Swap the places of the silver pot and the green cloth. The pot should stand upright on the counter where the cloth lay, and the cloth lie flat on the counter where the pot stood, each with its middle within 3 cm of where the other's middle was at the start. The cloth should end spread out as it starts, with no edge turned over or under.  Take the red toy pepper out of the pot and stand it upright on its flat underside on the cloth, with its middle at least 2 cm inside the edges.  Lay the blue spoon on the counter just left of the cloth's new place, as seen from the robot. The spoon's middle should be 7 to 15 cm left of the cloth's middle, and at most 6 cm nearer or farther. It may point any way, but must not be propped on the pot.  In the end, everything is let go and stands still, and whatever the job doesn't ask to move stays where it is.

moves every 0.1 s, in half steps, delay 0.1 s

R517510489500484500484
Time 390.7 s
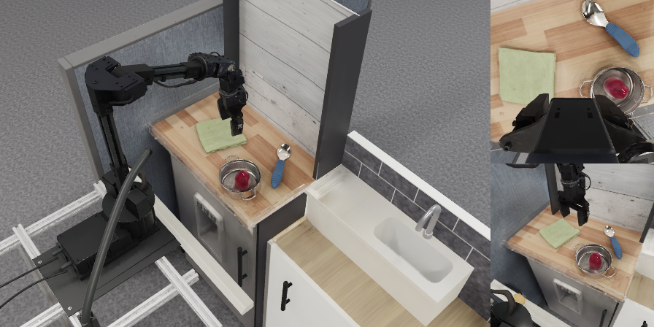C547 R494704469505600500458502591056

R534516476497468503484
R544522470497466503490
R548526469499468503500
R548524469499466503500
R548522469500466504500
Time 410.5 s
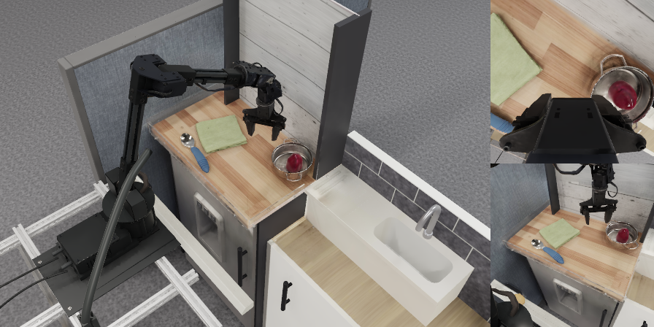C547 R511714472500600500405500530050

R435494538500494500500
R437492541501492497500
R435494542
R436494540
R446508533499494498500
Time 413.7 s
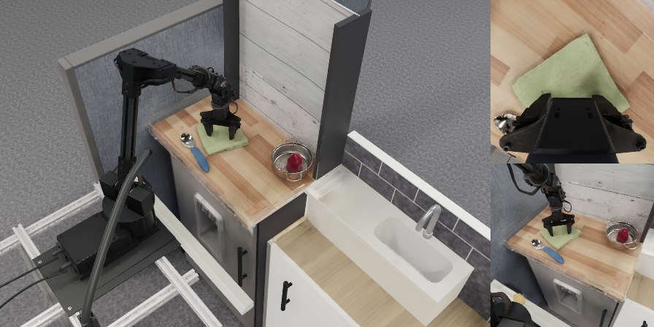C547 R488728485502600503403502523050

R539506417497500503500
R535506418
R532508417497500503500
R530508418
R519506443
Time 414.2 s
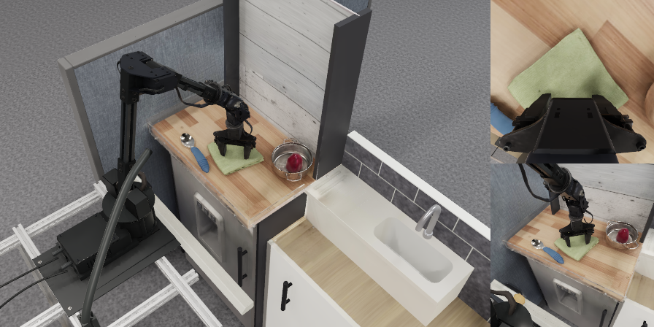C547 R497728468503600502402502520050

R513508450
R511508451497498503500
R511506446
R509506458
R507506463
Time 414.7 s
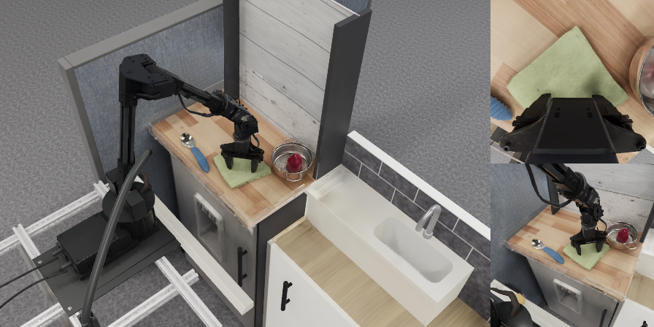C547 R501728459502600502402502520050

R505506468
R503508469499498503500
R502508471
R502506471
R503506473
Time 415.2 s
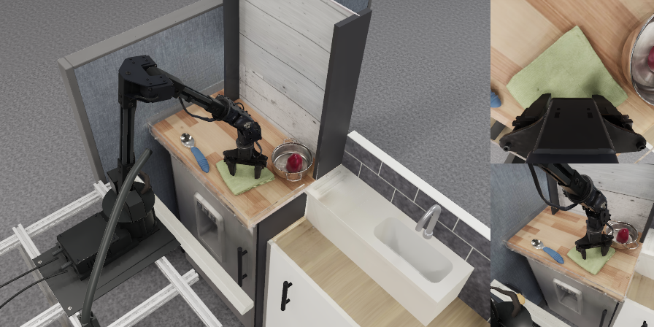C547 R503728454503600502402502519050

R502508471
R500506478
R498506484
R498506488
R498506488
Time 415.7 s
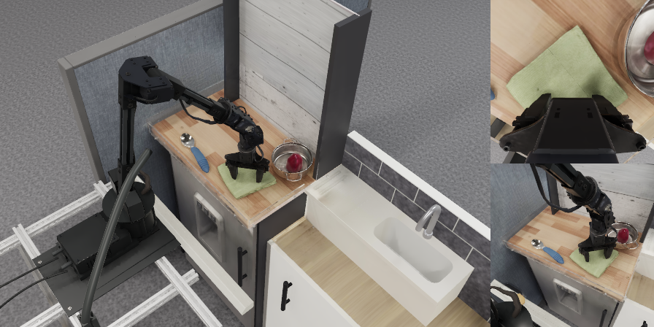C547 R503728452502600502402502520050

R498506488
R496506491
R497504493
R495504493
R498504494
R498504494
R496504495
R499502496
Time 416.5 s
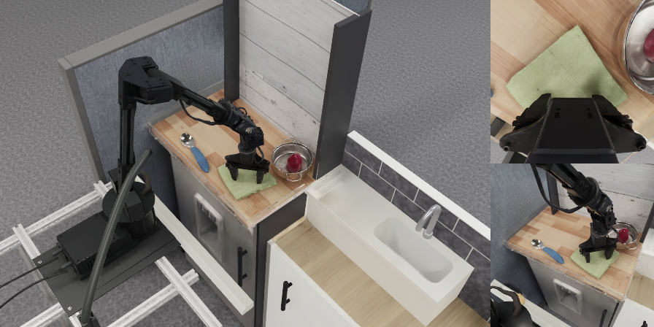C547 R504728451502600502402502520050

R497502497
R497504497
R497504497
R497504497
R497504497
R497502497
R504492500
R512478504
R515458505
R514440508
R531420518502494493500
R548404524503490492500
R568432532503488492500
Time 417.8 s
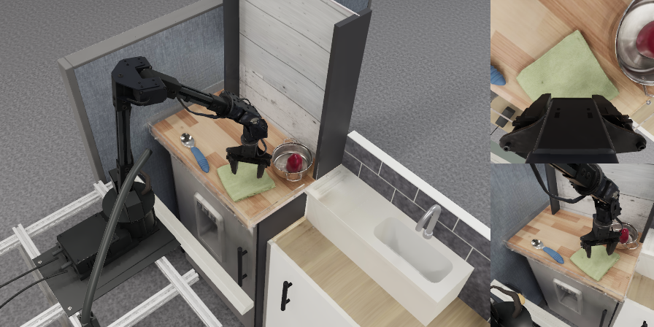C547 R505720450497600499402497518050

R578464534503490492500
R572484532500490496500
R566490528499490498500
R560490528500490496500
R552490525500492496500
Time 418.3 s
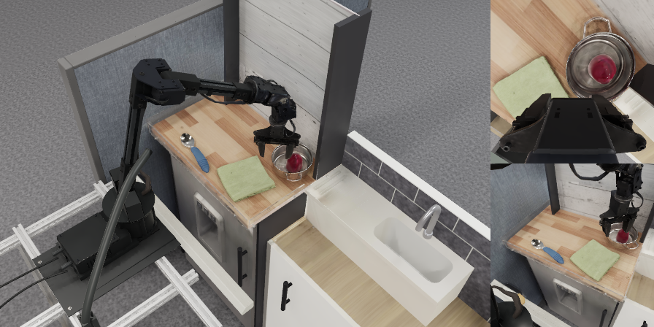C547 R520714457499600501401499510050

R542488520501494497500
R534488517500496496500
R524494512
R517498511500496496500
R514500509
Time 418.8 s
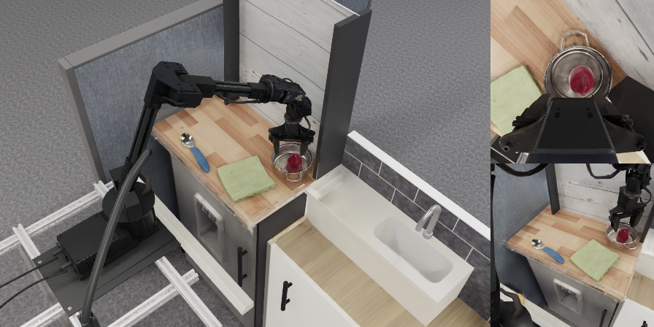C547 R527715459499600500400499507050

R517498511
R515500511
R515498511
R517494511
R515488511502496495500
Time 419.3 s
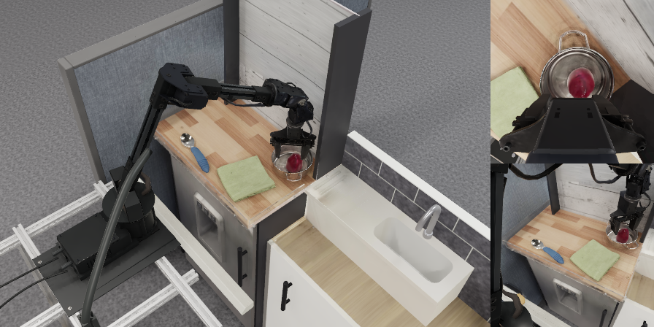C547 R528718460497600499400497506050

R512488508
R510484509502498495500
R508484510
R510484509502500493500
R508484510
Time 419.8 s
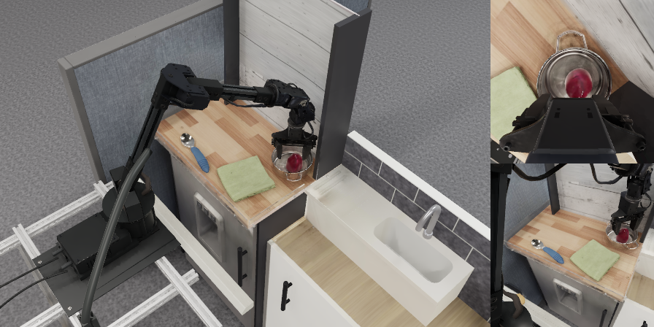C547 R529719460498600500400498505050

R507488508
R504492505
R501496504
hold
hold
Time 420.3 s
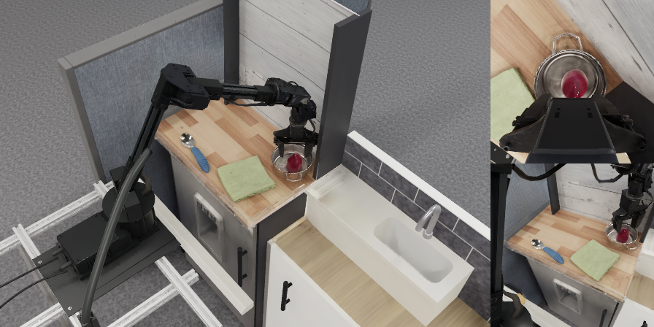C547 R530718460499600500400499505050

R495516510500496500500
R491532521500494500500
R491540516
R493546509
R492542501
R493536498
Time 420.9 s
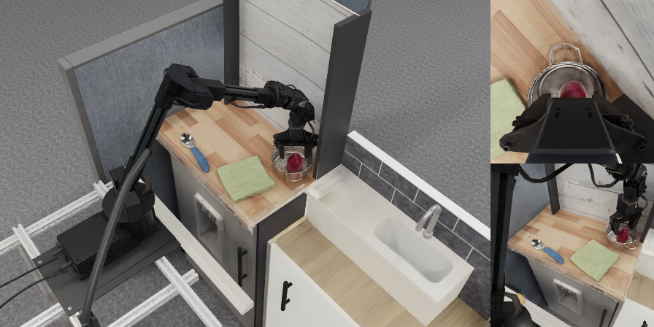C547 R531723463502600501400502502050

R493522498499500503494
R494512500499500503494
R496508500499500503488
R496508500499500503488
R494508500499498503488
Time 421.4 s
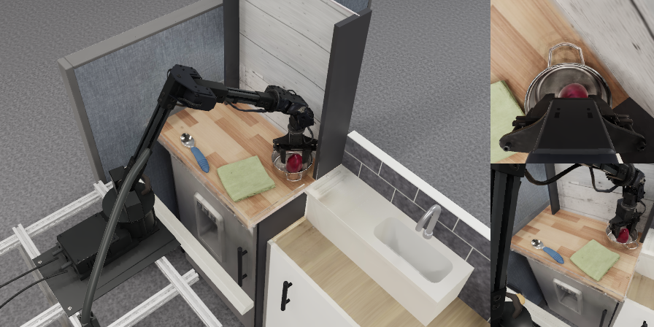C547 R531726463502600501400502503039

R494506502499498503488
R496506500499500503488
R496504500501500502488
R496504501501500502494
R496504501501500502494
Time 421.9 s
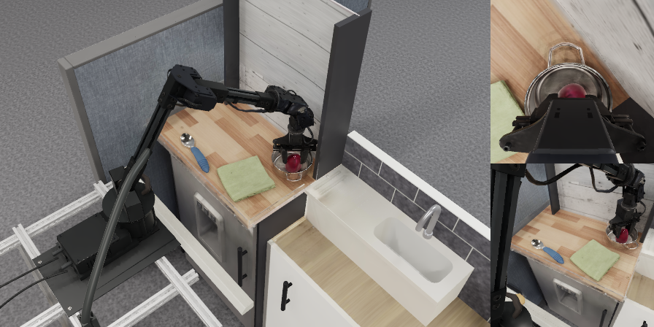C547 R531726463502600501400502503034

R496476501501500502494
R498446501498500501504
R500430500
R507422502
R509446501504500494500
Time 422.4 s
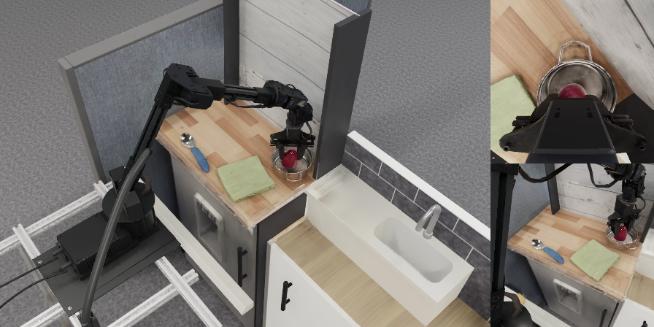C547 R528720463498600499400498502034

R509472501502500495500
R508484499
R506486500
R506486500
R506488498
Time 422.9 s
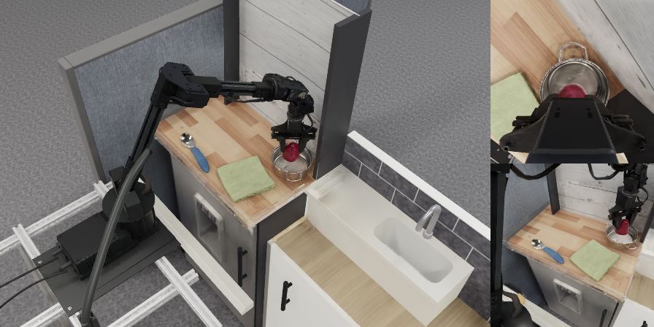C547 R529717463499600500400499501034

R506488500
R504492499
R502494499
hold
hold
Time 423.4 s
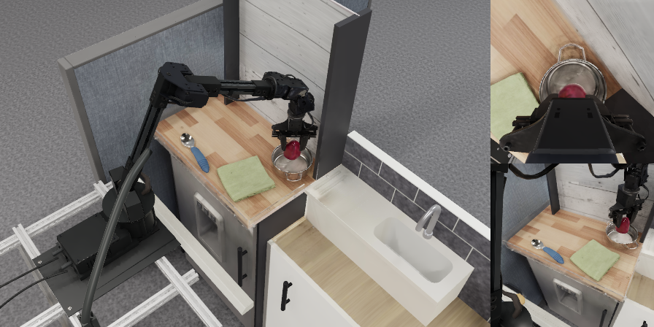C547 R529715463500600500400500501034

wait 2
R472502489
R446502478
R429502472500498500500
R428502474
R426502475
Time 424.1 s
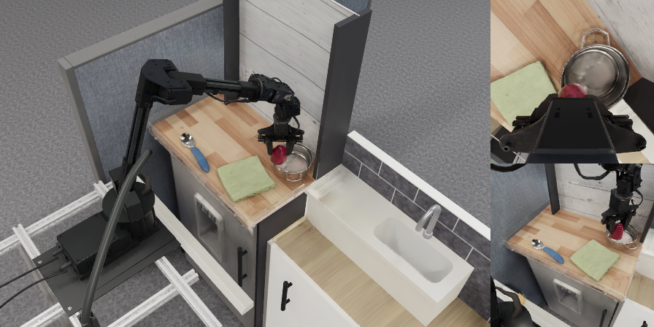C547 R520715458499600499400499501034

R454502486
R454506486502498499500
R446510482
R438510479500498500500
R460506490
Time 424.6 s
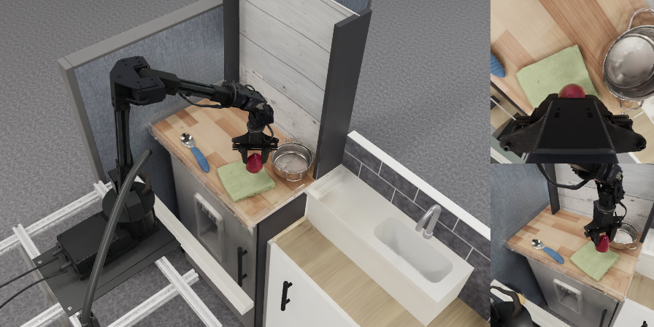C547 R506716453499600499400499499034

R480520497
R491532499
R489534498
R491532499
R491528499
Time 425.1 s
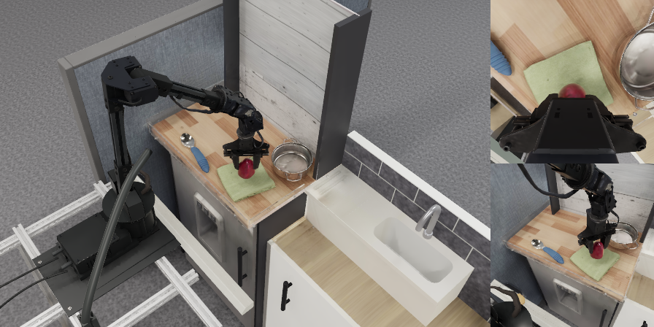C547 R503719452502600500400502499034

R492524501
R493524503
R494524502
R494524500
R494522500
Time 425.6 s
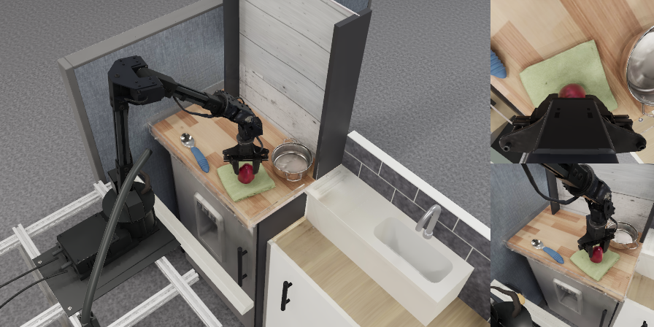C547 R503723451502600500400502499034

R492516501501500502519
R494510500501500502519
R494508500501500502512
R494508500
R494508500
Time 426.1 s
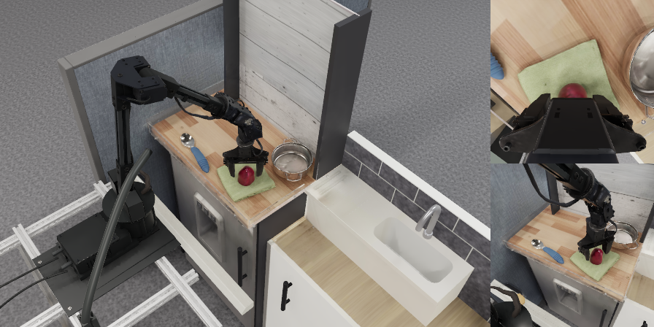C547 R503724451502600500400502499052

R494506502
R496504501
hold
hold
hold
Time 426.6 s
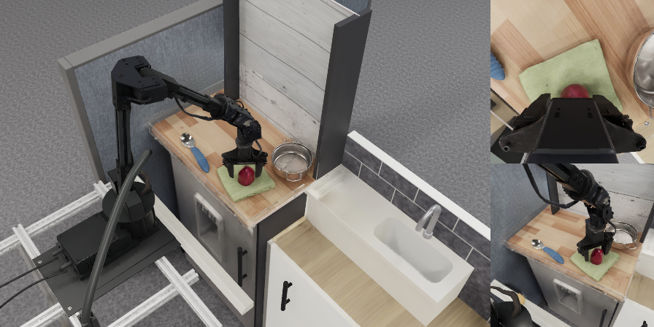C547 R502725451502600500400502499052

hold
R506478504
R511454506
R520430512500500500494
R531410518501498497494
R547440527500498496488
R556474530500500496488
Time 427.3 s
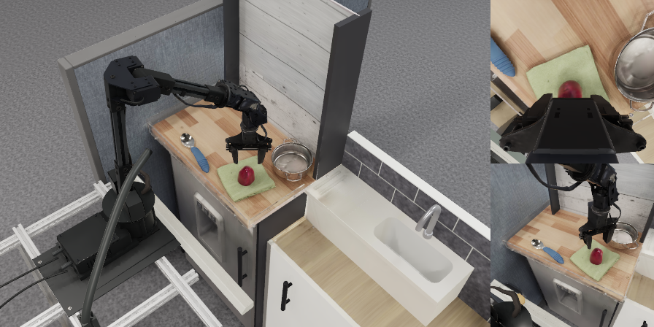C547 R505714454499600500400499498045

R549496528499500498488
R538502520498500501488
R530498516498500501488
R521504509498500501492
R514512503
